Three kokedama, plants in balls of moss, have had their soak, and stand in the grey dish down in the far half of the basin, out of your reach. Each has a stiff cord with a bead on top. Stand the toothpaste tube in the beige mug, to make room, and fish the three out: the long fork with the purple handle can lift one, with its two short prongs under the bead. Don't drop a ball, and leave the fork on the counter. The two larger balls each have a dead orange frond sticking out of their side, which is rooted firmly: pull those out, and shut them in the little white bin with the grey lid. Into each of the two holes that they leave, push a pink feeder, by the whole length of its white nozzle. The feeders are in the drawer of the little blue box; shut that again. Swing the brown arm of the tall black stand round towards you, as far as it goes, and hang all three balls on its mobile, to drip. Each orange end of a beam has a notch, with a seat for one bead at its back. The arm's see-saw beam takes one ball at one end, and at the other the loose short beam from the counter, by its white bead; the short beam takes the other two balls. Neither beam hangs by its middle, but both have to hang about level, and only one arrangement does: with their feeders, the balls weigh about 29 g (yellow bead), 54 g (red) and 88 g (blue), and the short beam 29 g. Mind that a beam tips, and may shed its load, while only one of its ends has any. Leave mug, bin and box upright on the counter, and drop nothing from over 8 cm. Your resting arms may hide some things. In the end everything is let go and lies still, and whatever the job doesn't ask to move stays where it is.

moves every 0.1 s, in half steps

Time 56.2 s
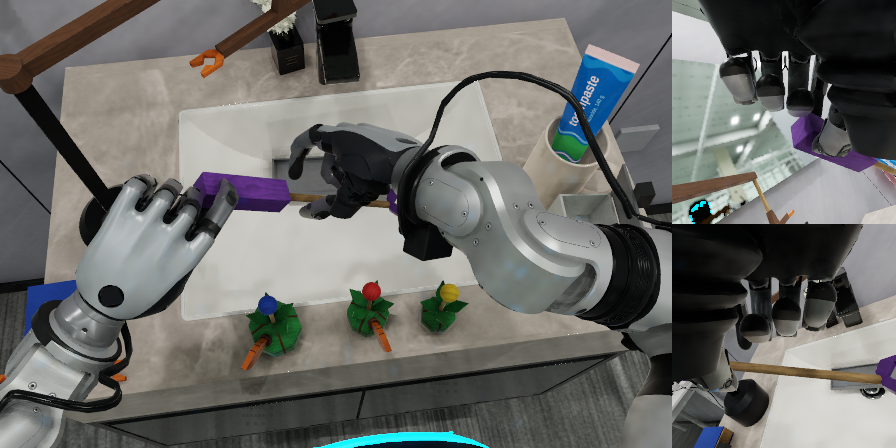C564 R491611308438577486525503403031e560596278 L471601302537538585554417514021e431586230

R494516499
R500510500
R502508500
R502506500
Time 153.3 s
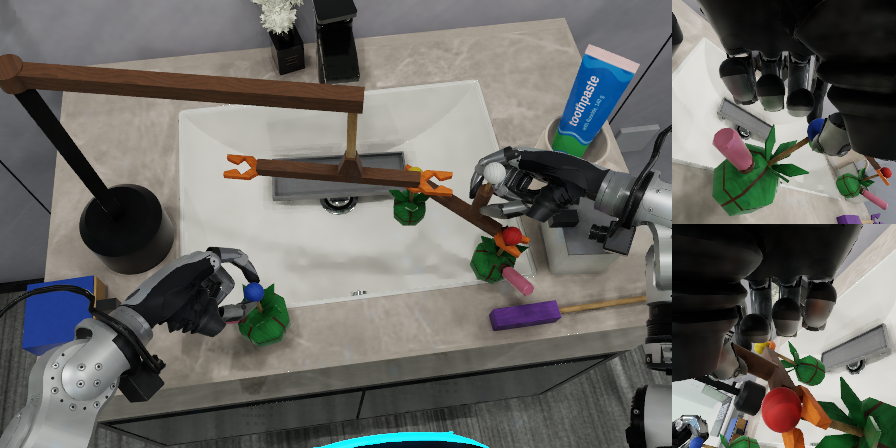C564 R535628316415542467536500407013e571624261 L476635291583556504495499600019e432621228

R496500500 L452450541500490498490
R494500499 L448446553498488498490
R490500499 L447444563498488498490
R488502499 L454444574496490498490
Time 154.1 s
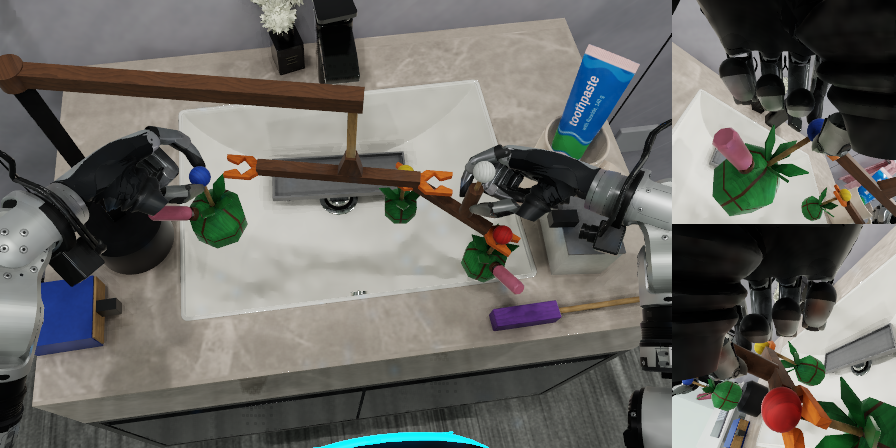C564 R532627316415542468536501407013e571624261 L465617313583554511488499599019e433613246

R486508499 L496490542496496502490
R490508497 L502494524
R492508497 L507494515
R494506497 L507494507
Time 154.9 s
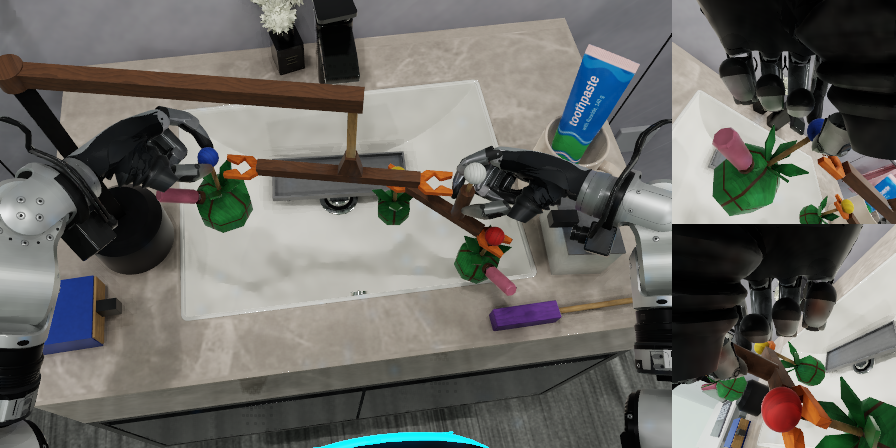C564 R530628315415542468536500407013e571625261 L466618317582556510486502599019e435612251

R498504500 L500488502
R500504500 L500488502
L500488502
L500490502
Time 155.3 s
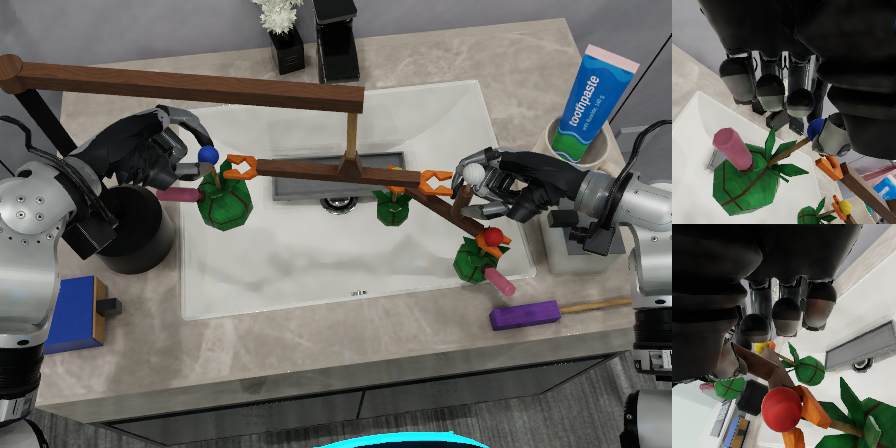C564 R530628315415542467536500407013e571625261 L467617317582556511486501599019e435612251

L500492502
L500494502
L500496502
hold
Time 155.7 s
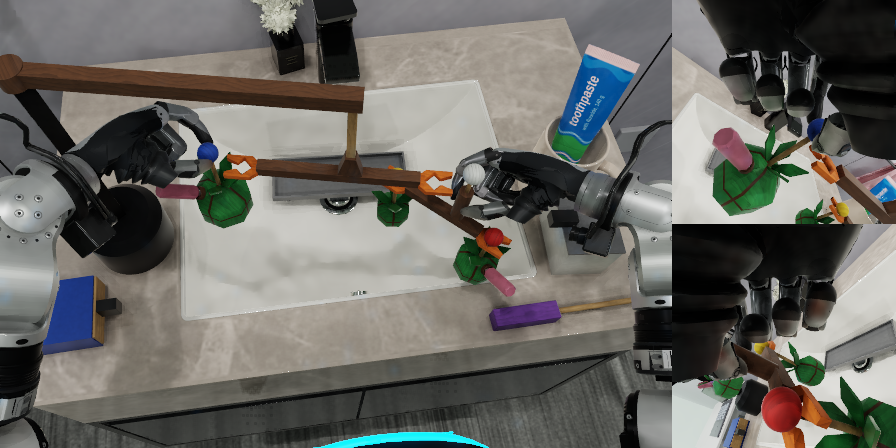C564 R530628315415542467536500407013e571625261 L467616318583555511486500599019e435612252

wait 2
R490498497 L506500497502498502490
R482498496498502500490 L515502493504496504490
R474498497 L521502492
R474498501 L523504494
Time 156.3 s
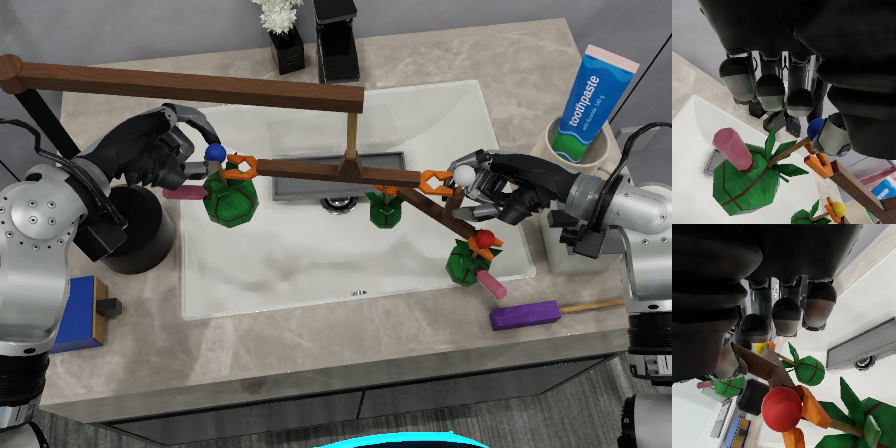C564 R527628315415541468535499406013e570626260 L469616317581556514485498599019e435612251

R474498503 L522504496
R474498503 L524506496
R472496503 L526506497
R472496503 L527506495
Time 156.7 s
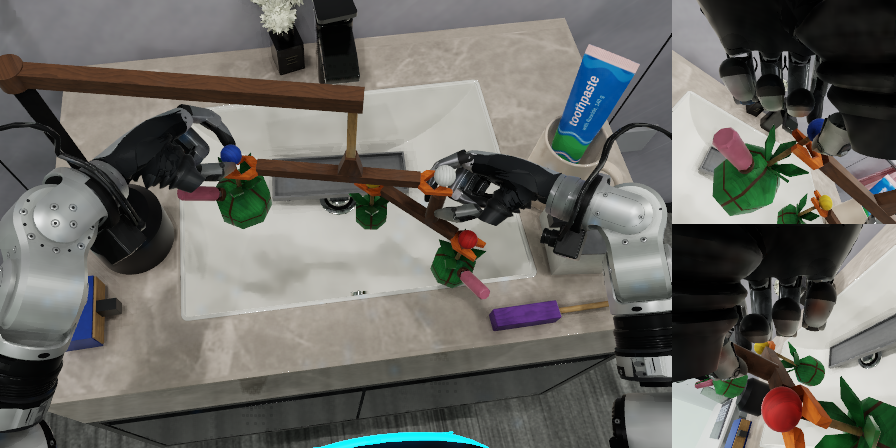C564 R523629315415541468535498406013e569627261 L473616317581556514484498599019e436613252

R481498504 L519508496
R492500503 L510510497
R498502502 L504512498
R498504502 L502514498
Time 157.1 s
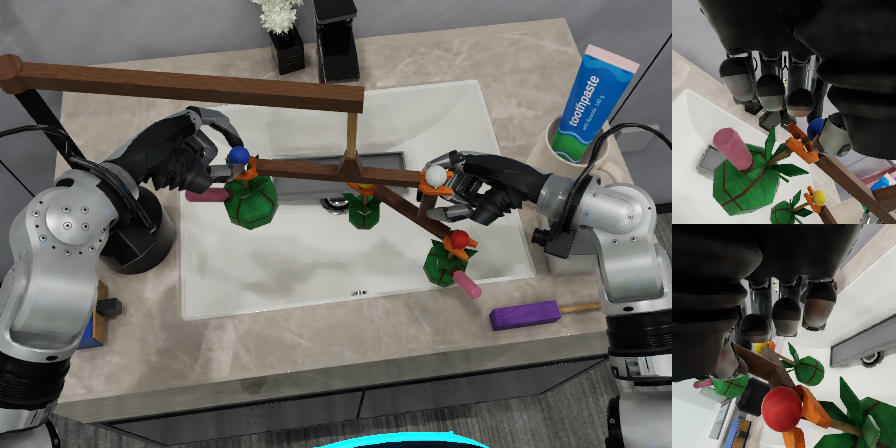C564 R522630315415541468535498406013e568627261 L474617317581556515484498599019e437613253

L502512498
L502510498
L502508498
L502508498
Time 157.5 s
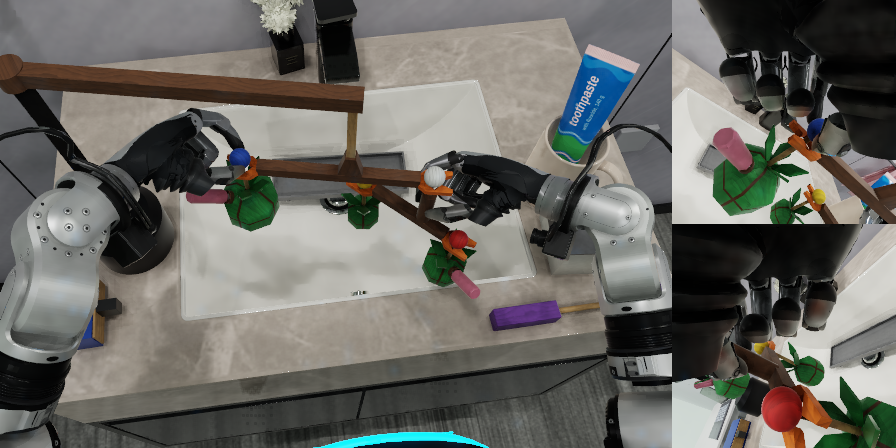C564 R521630315415542468535499406013e568627261 L474617317581556514484498599019e437614253

L502508498
L502508498
L502506498
L502504498
hold
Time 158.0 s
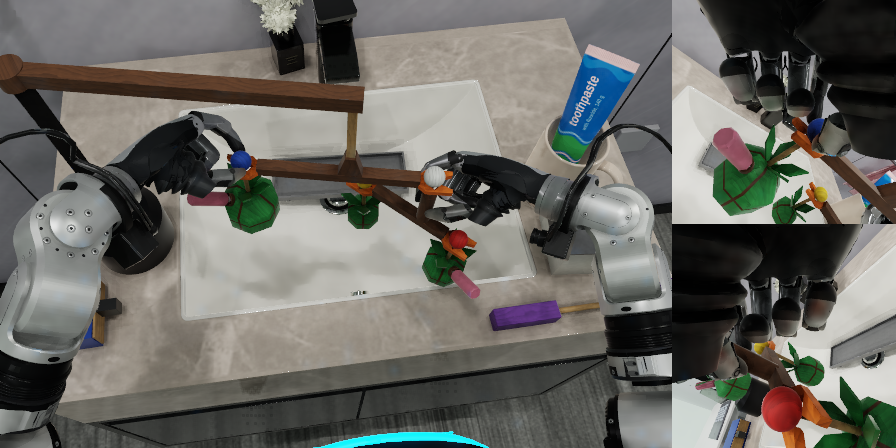C564 R521630315415542468535499406013e568627261 L474618317581557514484498599019e437614252

hold
hold
hold
R500498500500500500526 L500500500500500500521
R500498500500500500526 L500500500500500500521
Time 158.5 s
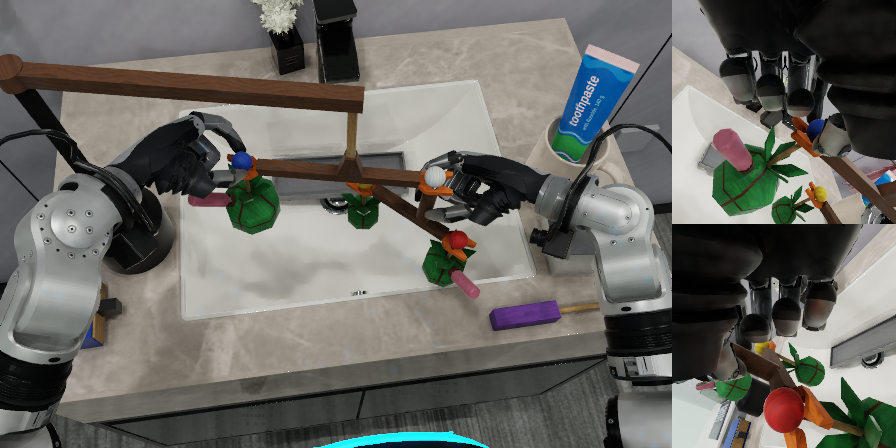C564 R521630315415542468535499406022e568627261 L474618316581557514484498599025e437614252

R500498500500500500518 L500500500500500500514
hold
hold
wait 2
R514494505 L484498494
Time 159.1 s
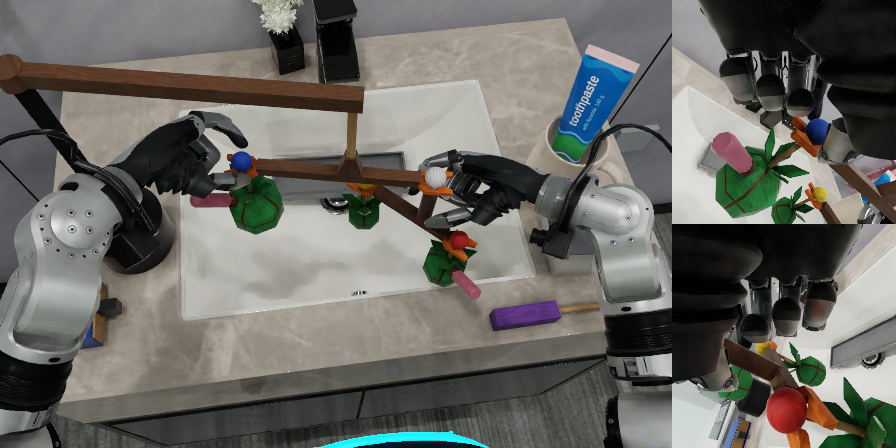C564 R521630315415542468535499406031e568627261 L474618316581557514484498599032e436614252

R527488511 L471496487
R537482514 L461492484
R539480514 L461488484
R545476517 L456488477
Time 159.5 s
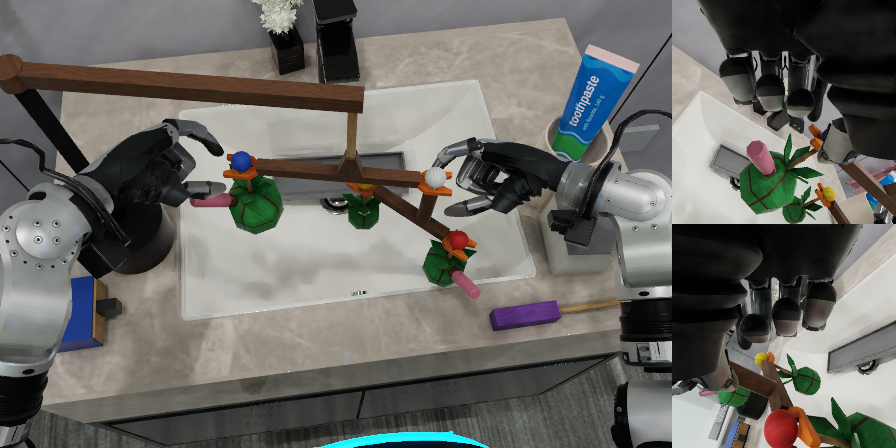C564 R527627318415542468535499406031e569624263 L468618314580558514484499599032e434613248

R552474519 L449486471
R558472520 L448484460
R558474520 L450480457
R539486512 L469480469
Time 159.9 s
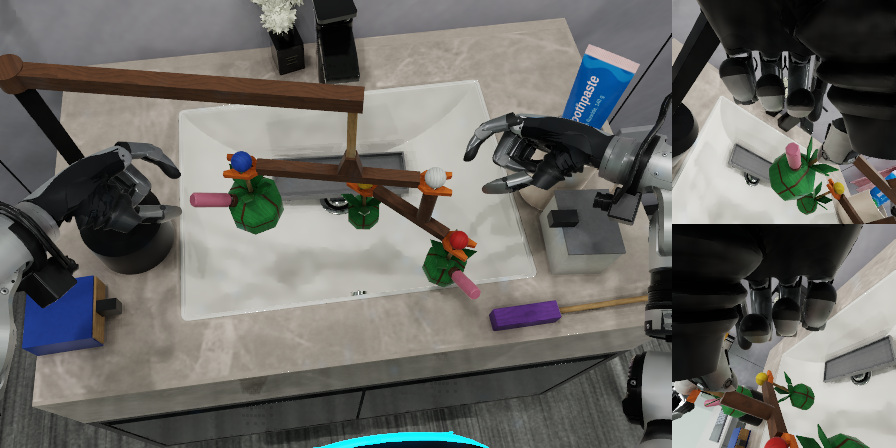C564 R535622321415542468535499406031e569618267 L459618307580558514483500599032e430612241

R522496504 L489480485504504496500
R508502499 L500486496
R504498500 L498494498
R504498500 L498496500
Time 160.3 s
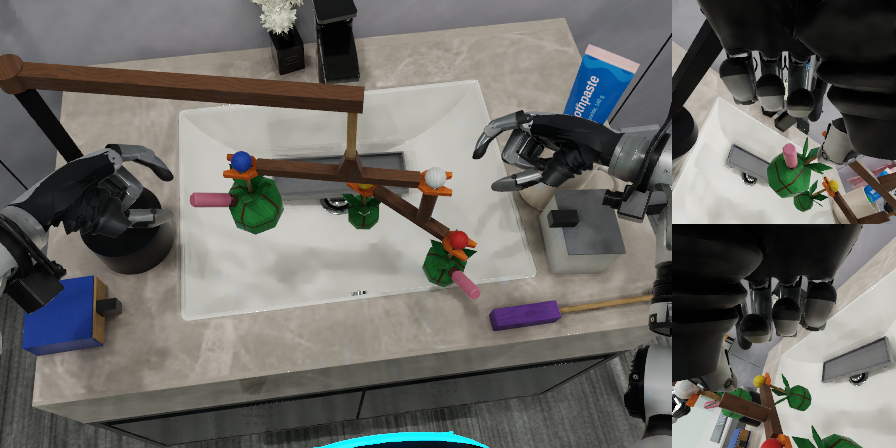C564 R537622322415542468535498406031e569617268 L458616306581557513485499599032e430611239

R502496500 L498496500
L498496500
hold
hold
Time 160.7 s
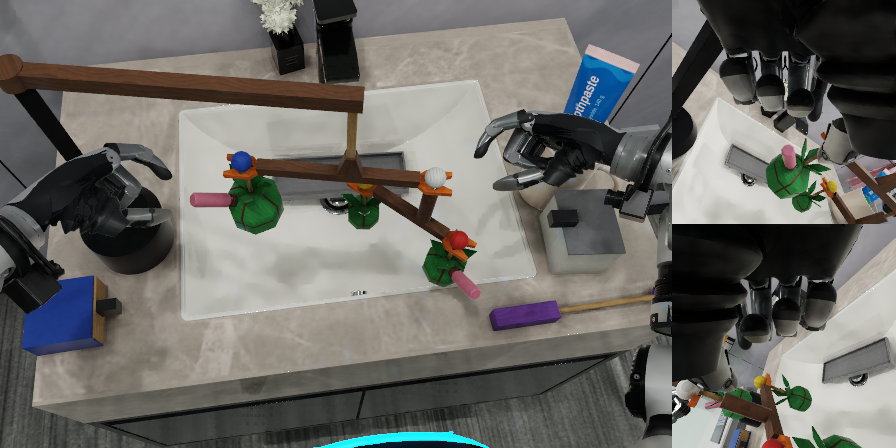C564 R537622322415541468535498406031e570617268 L458616306582556513485499599032e430611239

hold
hold
hold
hold
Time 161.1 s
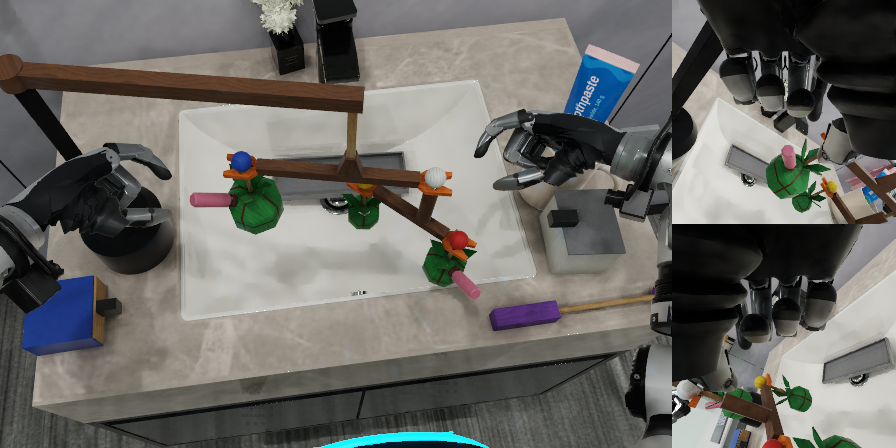C564 R537622322415541468535499406031e570617268 L458616306581556513485499599032e430611239

hold
hold
hold
hold
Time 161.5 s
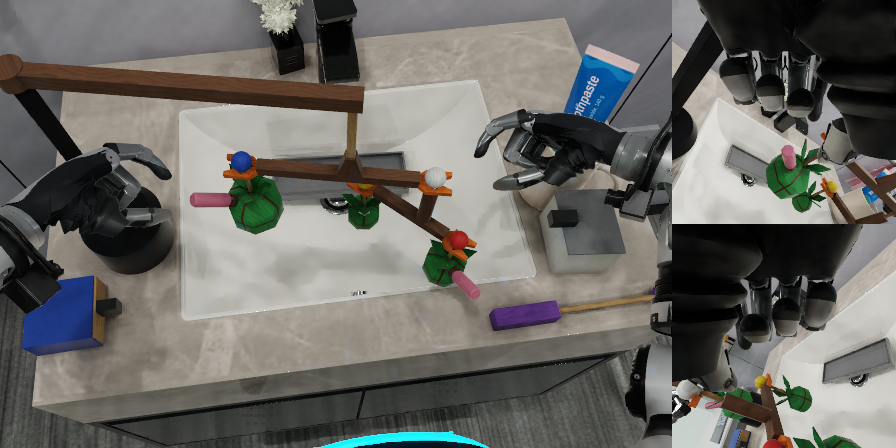C564 R537622322415542468535499406031e570617268 L458616306581556513485499599032e430611239

hold
hold
hold
hold
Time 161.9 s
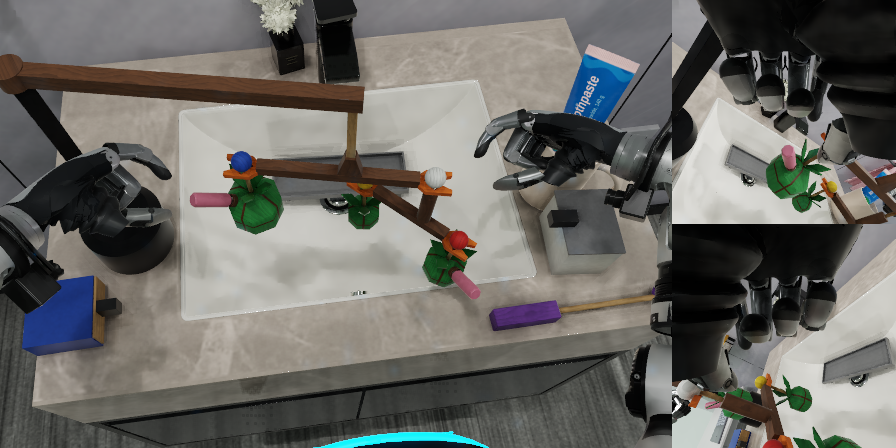C564 R537622322415542468535499406031e570617268 L458616306581556513485498599032e430611239

done
